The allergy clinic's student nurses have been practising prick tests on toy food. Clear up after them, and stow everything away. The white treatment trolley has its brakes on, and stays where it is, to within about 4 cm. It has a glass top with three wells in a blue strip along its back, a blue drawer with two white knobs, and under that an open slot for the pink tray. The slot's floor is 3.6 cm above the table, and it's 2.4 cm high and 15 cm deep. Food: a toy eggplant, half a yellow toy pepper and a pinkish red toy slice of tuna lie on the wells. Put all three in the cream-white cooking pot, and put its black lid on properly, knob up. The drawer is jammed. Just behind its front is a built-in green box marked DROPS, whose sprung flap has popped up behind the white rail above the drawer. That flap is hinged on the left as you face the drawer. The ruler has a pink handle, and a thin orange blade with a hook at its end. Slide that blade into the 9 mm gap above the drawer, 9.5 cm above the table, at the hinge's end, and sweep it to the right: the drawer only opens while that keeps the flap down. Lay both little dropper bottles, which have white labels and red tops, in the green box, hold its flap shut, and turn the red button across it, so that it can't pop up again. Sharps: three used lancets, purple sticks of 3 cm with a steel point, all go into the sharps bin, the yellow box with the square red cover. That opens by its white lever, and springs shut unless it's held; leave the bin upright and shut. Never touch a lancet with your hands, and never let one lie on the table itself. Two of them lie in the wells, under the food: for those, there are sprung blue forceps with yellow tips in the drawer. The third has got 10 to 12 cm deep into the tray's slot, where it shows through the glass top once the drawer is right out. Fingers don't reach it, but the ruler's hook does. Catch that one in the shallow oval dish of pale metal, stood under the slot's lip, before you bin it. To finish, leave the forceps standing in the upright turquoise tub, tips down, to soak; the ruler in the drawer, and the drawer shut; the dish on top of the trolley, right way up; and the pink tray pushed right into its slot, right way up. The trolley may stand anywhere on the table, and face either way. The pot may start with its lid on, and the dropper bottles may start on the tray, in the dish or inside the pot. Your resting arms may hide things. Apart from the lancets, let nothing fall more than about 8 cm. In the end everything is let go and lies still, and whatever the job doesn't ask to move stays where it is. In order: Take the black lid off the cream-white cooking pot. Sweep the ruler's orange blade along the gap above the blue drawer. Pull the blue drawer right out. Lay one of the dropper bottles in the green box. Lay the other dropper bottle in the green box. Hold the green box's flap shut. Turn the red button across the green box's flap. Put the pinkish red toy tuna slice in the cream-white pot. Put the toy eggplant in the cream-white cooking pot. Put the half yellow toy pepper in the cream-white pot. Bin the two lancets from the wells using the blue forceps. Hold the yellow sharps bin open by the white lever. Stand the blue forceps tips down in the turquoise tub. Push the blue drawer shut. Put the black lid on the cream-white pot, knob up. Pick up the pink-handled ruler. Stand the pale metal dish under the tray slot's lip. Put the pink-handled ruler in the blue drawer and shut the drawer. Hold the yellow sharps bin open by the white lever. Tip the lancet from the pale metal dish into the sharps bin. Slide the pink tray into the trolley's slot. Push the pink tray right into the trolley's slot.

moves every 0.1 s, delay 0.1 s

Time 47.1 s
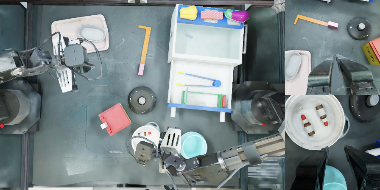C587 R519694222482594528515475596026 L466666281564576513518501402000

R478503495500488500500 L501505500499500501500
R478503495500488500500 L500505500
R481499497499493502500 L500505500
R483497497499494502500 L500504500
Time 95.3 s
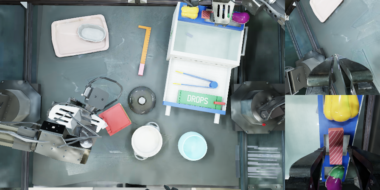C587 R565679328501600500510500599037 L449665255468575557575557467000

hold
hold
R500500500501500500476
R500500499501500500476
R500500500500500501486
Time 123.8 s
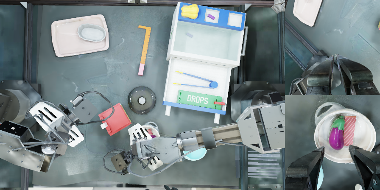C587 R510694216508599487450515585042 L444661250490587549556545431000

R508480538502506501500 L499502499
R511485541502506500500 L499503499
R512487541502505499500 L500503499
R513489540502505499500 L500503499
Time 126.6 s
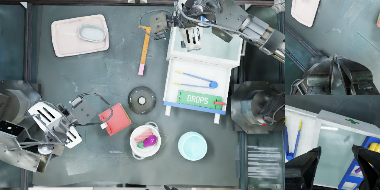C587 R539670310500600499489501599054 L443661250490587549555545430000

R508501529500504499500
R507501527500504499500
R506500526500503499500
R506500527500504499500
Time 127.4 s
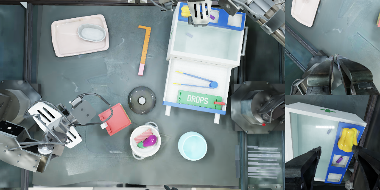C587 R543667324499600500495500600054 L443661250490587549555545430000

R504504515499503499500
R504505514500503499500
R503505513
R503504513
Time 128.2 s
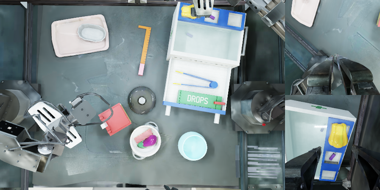C587 R545665329499600501497499600054 L443661250490587549555545430000

R501506505
R501506505
R501506505
R500505504
R501502503
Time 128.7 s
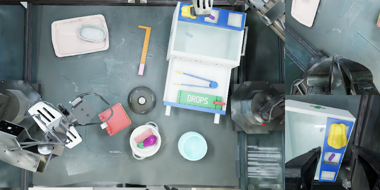C587 R545667330500600500497500600054 L443661250490587549555545430000

R500501502
hold
hold
hold
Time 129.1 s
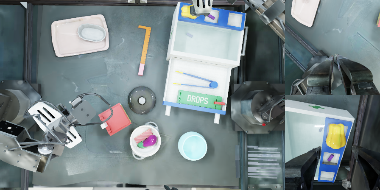C587 R545667331500600500498500600054 L443661250490587549555545430000

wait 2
R500510500500502499500
R500518500499503499500
R500519498499503499500
R501520497
R501519497
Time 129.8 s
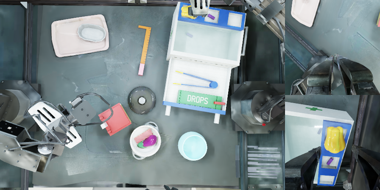C587 R545671332500600501500499600054 L443661250490587549555545430000

R501518497499502499500
R502515496
R502513496
R501512497
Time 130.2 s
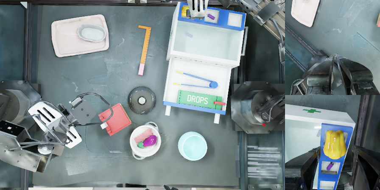C587 R545675332500600501501499600054 L443661250490587549555545430000

R501513497
R501514497
R501511496
R502508496
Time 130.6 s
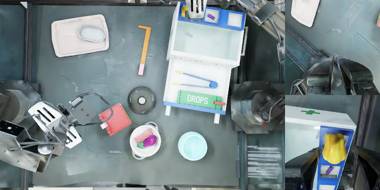C587 R544678332500600501501499600054 L443661250490587549555545430000

R502506496
R501505496
R502505496
R502505496
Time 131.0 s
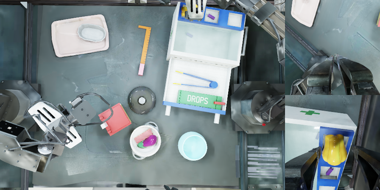C587 R545678332500600501501499600054 L443661250490587549555545430000

R501503497
R500502498
R501502498
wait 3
R500501499500500500473
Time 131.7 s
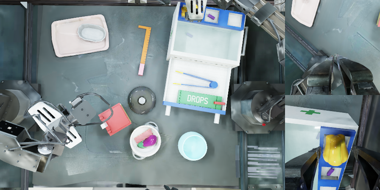C587 R545679332501600500502500600054 L443661250490587549555545430000

R500501499500500500473
R500501500500500500483
R500501500500500500483
R500501500500500500483
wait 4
R500485501501499500490
R499470500502499501490
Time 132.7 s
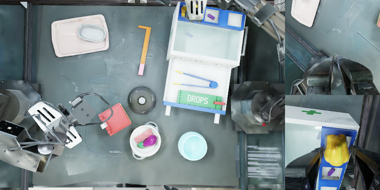C587 R545679331501600500502500600046 L443661250490587549555545430000

R494469488502498502490
R487472478504496503490
R483482468504495503490
R483492462503494502490
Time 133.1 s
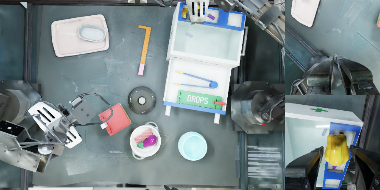C587 R543673324501600501499499600046 L443661250490587549555545430000

R483497462503494502490
R483498463503494502490
R484498463503494502490
R484498463503494502490
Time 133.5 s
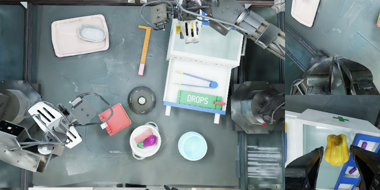C587 R538675311501600502493498600046 L443661250490587549555545430000

R485497463503494502490
R484497463503494503490
R484496462503494502490
R483497462503494502490
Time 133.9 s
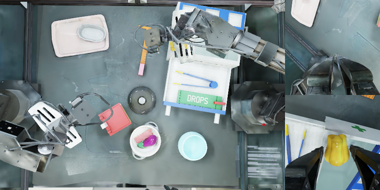C587 R533676297500600505486495599046 L443661250490587549555545430000

R484497462502494502490
R483496462502494502490
R484495462502494503490
R484496462503494503490
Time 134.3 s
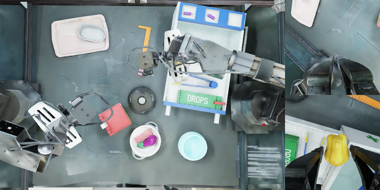C587 R529677285499600506481494598046 L443661250490587549555545430000

R483497461502494502490
R482500461502494501490
R482499462502493501490
R481500463502493501490
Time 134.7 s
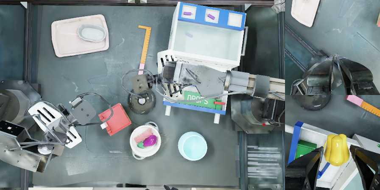C587 R524677272499600508475492596046 L443661250490587549555545430000

R480498463502494502490
R479498462502494503490
R479499462502494503490
R479500462502494503490
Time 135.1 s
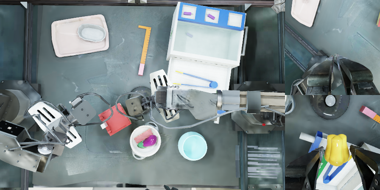C587 R519679257498599510467490594046 L443661250490587549555545430000

R478501462502494503490
R478501462502494503490
R478503462502494503490
R479504462502494503490
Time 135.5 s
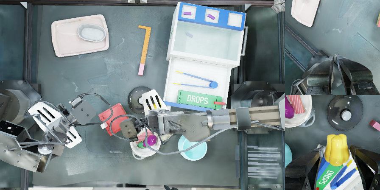C587 R514682244497599512461487591046 L443661250490587549555545430000

R480507462502494503490
R479507462501494503490
R479509462501494503490
R479509462501494503490
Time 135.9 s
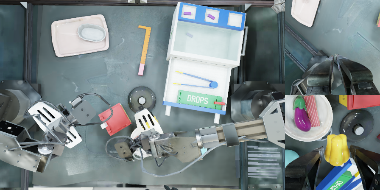C587 R510686233496599514456486589046 L443661250490587549555545430000

R481512467501495503490
R484515471501496503490
R488519483500498503490
R492519492
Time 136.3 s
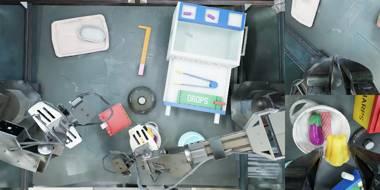C587 R506694222495599516452484586046 L443661250490587549555545430000

R494512498
R497511500
R497510500
R497511500
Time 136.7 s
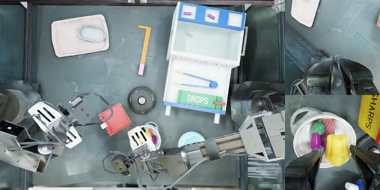C587 R505700221494599515452484586046 L443661250490587549555545430000

R497506500
R497504500
R497504500
R497505500
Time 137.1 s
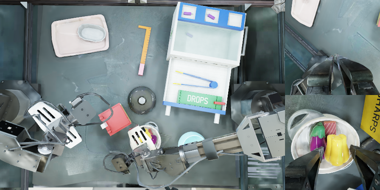C587 R505703221494599515452484586046 L443661250490587549555545430000

R497505500
R497505500
R498505500
R498504500
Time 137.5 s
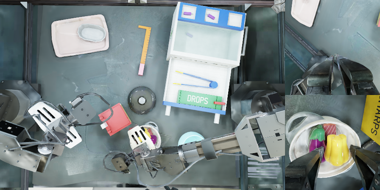C587 R504704221492599515452483586046 L443661250490587549555545430000

R499503500
R499503500
R499503500
R499503500
R500503500
R500503500
R500502500
R500502499
R500502500
R500502500
R499502500
R500502500
R499502500
R500502500500500499514
R500502500500500499508
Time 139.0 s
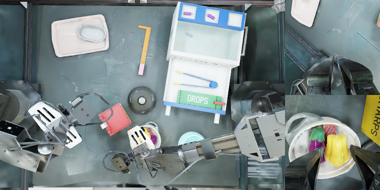C587 R504705221492599515452483586047 L443661250490587549555545430000

R500503500501500499506
R500502502
hold
R499502501
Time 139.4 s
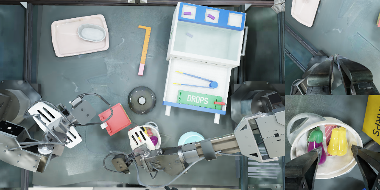C587 R504705221493599515452483586052 L443661250490587549555545430000

R498501501
R498501501
R498487500500499501500
R497472498
R501464501499501502500
R503459504498502504500
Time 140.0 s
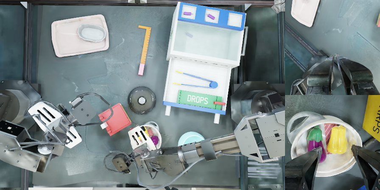C587 R506702221496599516452484586053 L443661250490587549555545430000

R508459511497504507500
R517466518497507507500
R520470524496510507500
R521473526496510507500
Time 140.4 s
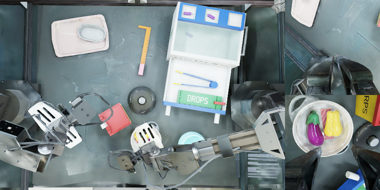C587 R512693226491599514459484590053 L443661250490587549555545430000

R522476526496510507500
R523480526496510507500
R524484526496510507500
R525487527496510507500
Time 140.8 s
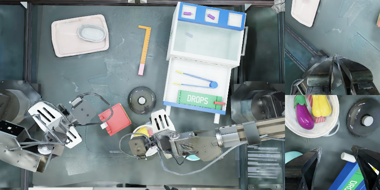C587 R521688235487599511471486595053 L443661250490587549555545430000

R525490527497510507500
R525491527497510507500
R525494527497510507500
R525495527497510506500
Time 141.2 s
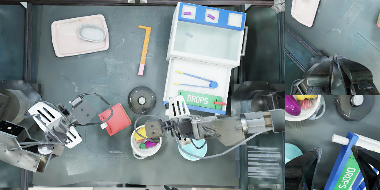C587 R531686244481598510484487598053 L443661250490587549555545430000

R525496527496510506500
R525497527496510506500
R525497528497510506500
R525498527497509506500
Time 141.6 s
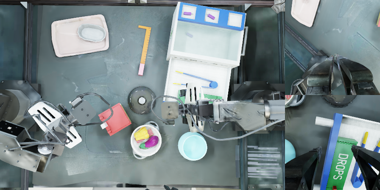C587 R539685252477597508496491599053 L443661250490587549555545430000

R525498527497509506500
R525498528497509505500
R523499525497509505500
R520499521498508504500
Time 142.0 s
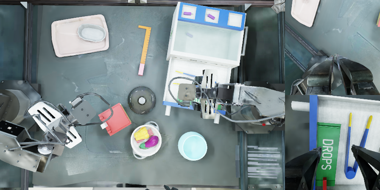C587 R550685263471596508509495599053 L443661250490587549555545430000

R516499517498506503500
R509499510499503502500
R507500509499503502500
R506500508
